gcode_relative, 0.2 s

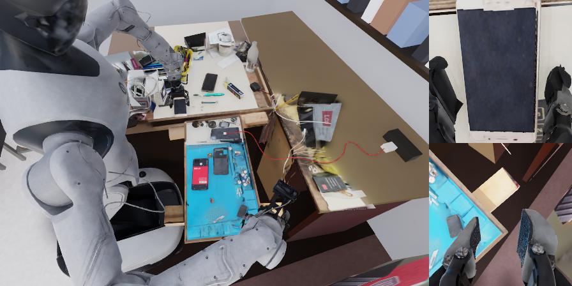R 510 -375 189, 55 38 -74, 58 -82 0, 40. L 305 369 15, -5 -54 -84, -98 17 -6, 89. Camera 244 -528 927, 16 54 -83, 96 -28 0

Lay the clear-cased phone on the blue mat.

T2 G91 G1 X0.4 Y0.0 Z15.9 A0.0 B0.0 C0.2 S89.7
